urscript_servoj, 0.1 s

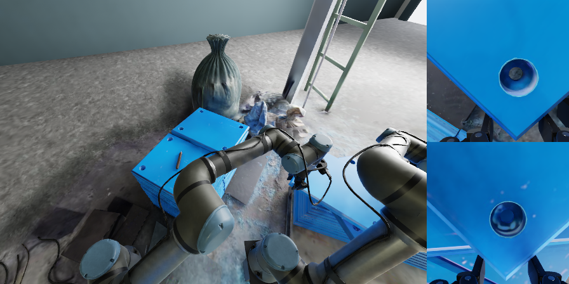R joints -147 -124 -73 -73 89 -152, 268 -976 461, 0 2 -100, 100 7 0, 48. L joints -150 -143 -40 -87 91 25, 299 -479 459, 0 -1 -100, -100 -8 0, 50. Camera -126 -62 1236, 68 -3 -73, -4 -100 1
servoj([-2.5712, -2.1676, -1.2700, -1.2825, 1.5533, -2.6465]) # right
rq_move(115) # right
servoj([-2.6239, -2.4916, -0.7054, -1.5251, 1.5875, 0.4396]) # left
rq_move(110) # left

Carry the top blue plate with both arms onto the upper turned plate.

servoj([-2.5782, -2.1791, -1.2566, -1.2917, 1.5595, -2.6550]) # right
rq_move(196) # right
servoj([-2.6328, -2.5015, -0.6813, -1.5223, 1.5820, 0.4332]) # left
rq_move(197) # left
